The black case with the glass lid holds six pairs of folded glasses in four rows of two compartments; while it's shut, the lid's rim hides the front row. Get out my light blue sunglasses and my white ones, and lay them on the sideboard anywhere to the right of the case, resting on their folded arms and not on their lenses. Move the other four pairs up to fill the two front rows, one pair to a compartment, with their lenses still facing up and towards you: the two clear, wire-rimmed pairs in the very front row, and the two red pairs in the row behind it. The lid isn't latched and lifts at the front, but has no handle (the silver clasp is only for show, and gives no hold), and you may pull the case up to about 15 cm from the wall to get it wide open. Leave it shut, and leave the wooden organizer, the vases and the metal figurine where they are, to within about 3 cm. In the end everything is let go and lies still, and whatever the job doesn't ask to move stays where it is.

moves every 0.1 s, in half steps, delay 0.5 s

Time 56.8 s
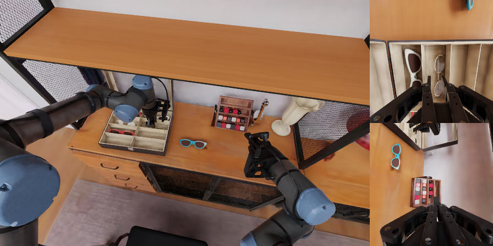C557 R560645330478544587507412546000 L460700374500600501486501401024

L498514498
L498514498
L498512498
L498512498
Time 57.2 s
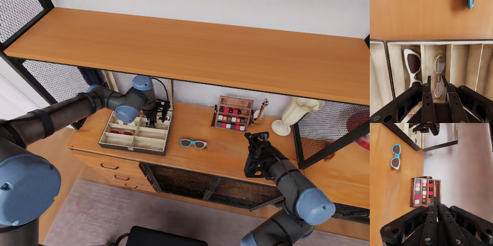C557 R560645330478544587507412546000 L460701374500600501486501401024

L498514498
L498514498
L498512498
L500510498
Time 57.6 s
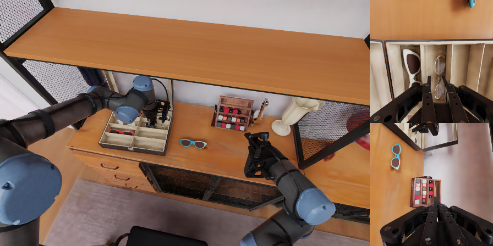C557 R560645330478544587507412546000 L460702374500600501486501401024

L500508498
L498508500
L498506500
L498506500
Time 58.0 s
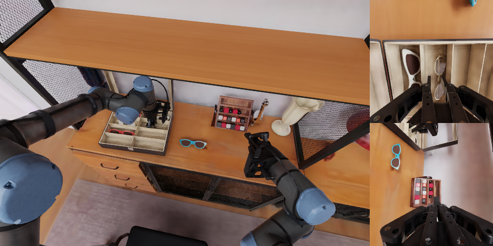C557 R560645330478544587507412546000 L460703374500600501486501401024

L498506500
L498506500
L500504500
hold
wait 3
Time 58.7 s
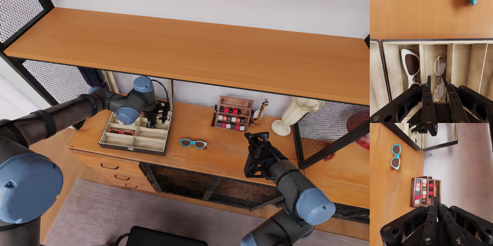C557 R560645330478544587507412546000 L460704374500600500486500401024

L500502498498500500475
L500500498498500500475
L500500500500500500476
L500502500500500500483
L500502500500500500483
L500500498500500500483
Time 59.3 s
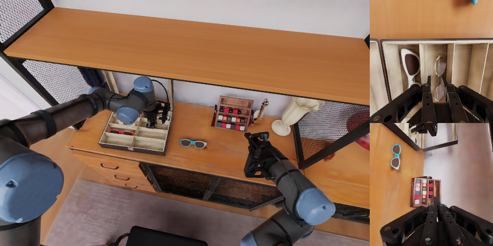C557 R560645330478544587507412546000 L460704374500600500486500401024

L500498498
L500496498
L500484500
L500472498
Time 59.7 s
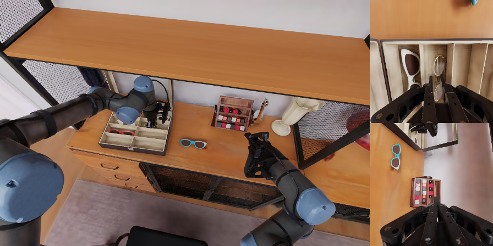C557 R560645330478544587507412546000 L460704374500600500486500401017

L500470500
L500468500500500500486
L500466502500500500487
L500466502502500500487
L500468502
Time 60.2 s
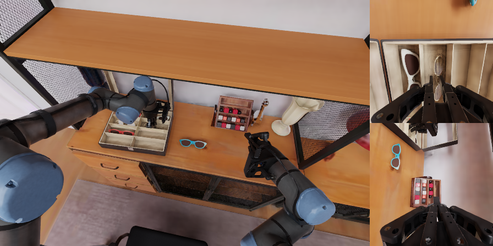C557 R560645330478544587507412546000 L460702374499600499486499401013

L500466500
L500470500
L500466500
L500466500
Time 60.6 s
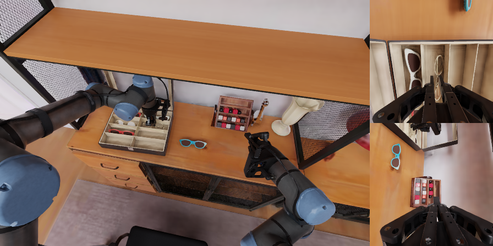C557 R560645330478544587507412546000 L460697374499600499486499401013

L500466500
L500480502
L500490502
L500494500
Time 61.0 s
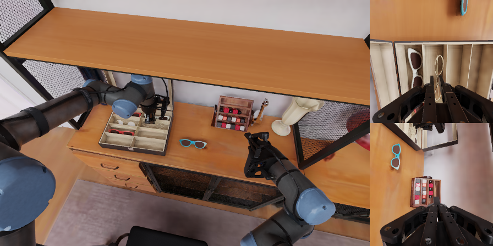C557 R560645330478544587507412546000 L460693374499600500486500401013

L500496500
L500496500
L500496500
L500496500
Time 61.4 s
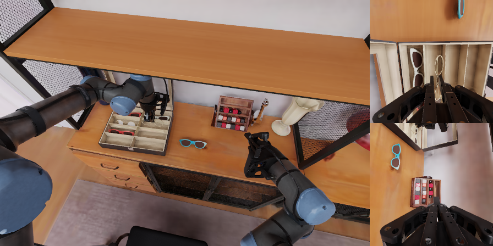C557 R560645330478544587507412546000 L460689374500600500486500401013

L500496500
L500496500
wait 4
L497498484
L494498442
L489496392
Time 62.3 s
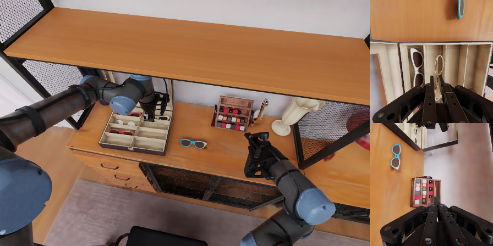C557 R560645330478544587507412546000 L460689374500600500486500401013

L482498359
L479500362
L482502400
L489502453
L498500490
hold
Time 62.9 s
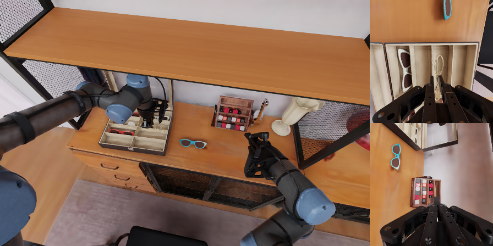C557 R560645330478544587507412546000 L458688355499600500486500401013

hold
hold
L500508500
L500514500
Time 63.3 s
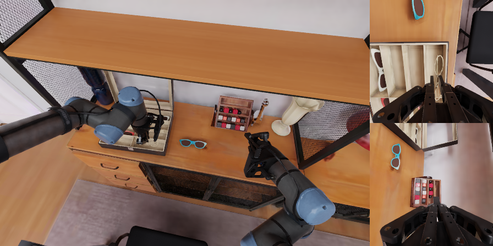C557 R560645330478544587507412546000 L456688345500600500486500401013

L498522500
L498526500
L498522500
L500520500
L500520498
L498522498
L498520498
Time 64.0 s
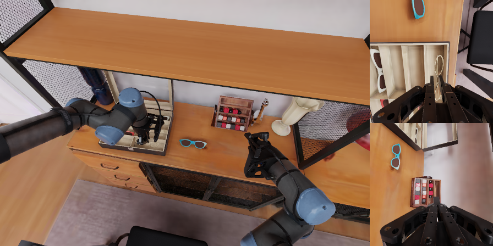C557 R560645330478544587507412546000 L456691346500600500486500401013

L498520500
L500518500
L500518498
L500514498
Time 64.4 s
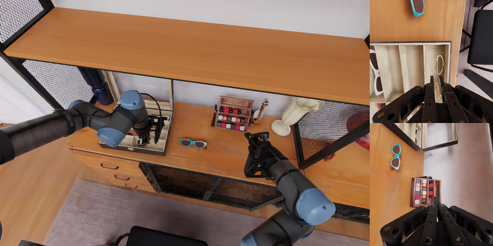C557 R560645330478544587507412546000 L456694346500600500486500401013

L498514498
L498514500
L498514498
L500512498
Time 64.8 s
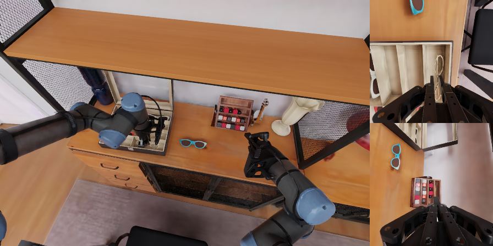C557 R560645330478544587507412546000 L456696346500600500486500401013

L500510498
L500510500
L498510500
L498510498
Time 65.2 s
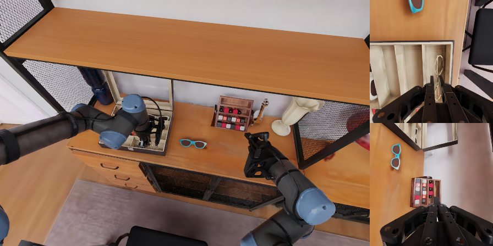C557 R560645330478544587507412546000 L456698346500600500486500401013

L498510498
L500510498
L500510500
L500510498
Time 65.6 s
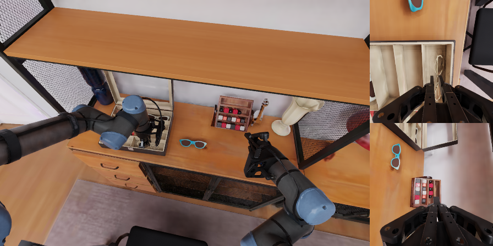C557 R560645330478544587507412546000 L456699346500600500486500401013

L498510498
L498510498
L500510500
L500510500
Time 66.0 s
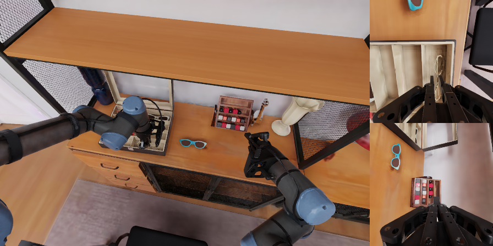C557 R560645330478544587507412546000 L456700346500600500486500401013

L500506500
L498504500
hold
hold
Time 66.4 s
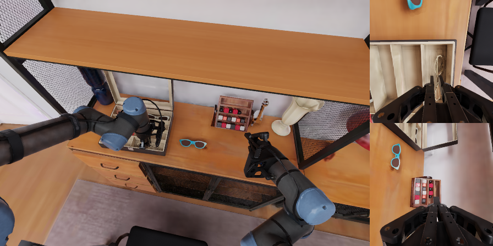C557 R560645330478544587507412546000 L456701346500600500486500401013

hold
hold
L500502498498500500514
L500502498498500500512
L500500500500500500512
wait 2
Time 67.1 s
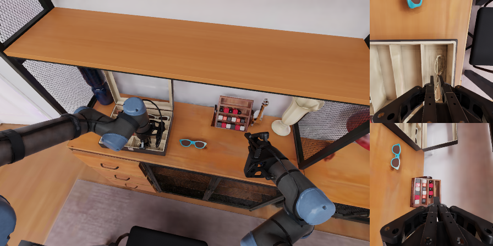C557 R560645330478544587507412546000 L456702346500600500486500401013

hold
L500486500
L500474500
L500470500
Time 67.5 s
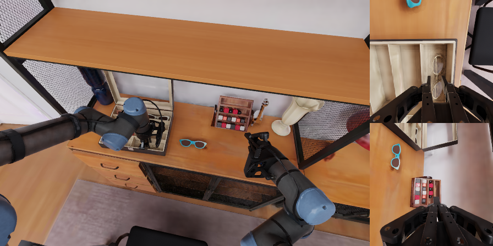C557 R560645330478544587507412546000 L456702346500600500486500401025

L502468500
L502468500
L502466502
L500480502
L500490502
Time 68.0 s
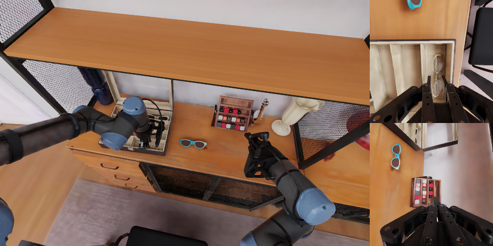C557 R560645330478544587507412546000 L455699345499600500486500401025

hold
hold
hold
L480498524
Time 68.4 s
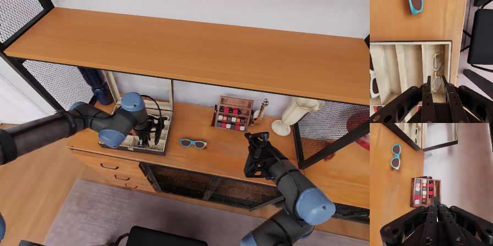C557 R560645330478544587507412546000 L456695346499600500486500401025

L426498583
L353498651
L297502681
L290504664
L341506608
L421506549
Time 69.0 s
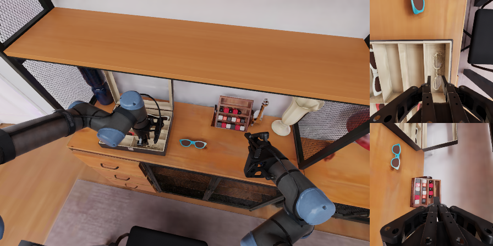C557 R560645330478544587507412546000 L452694350500600501486500401025

L482504511
L502504500
L502504500
L502504498
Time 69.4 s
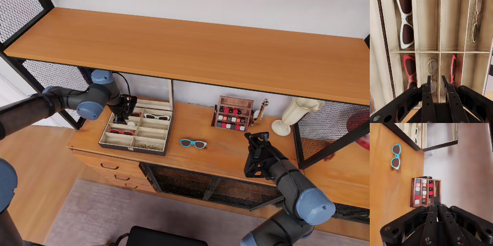C557 R560645330478544587507412546000 L415694381500600501486500401025

L502504498
L502504498
L502504498
hold
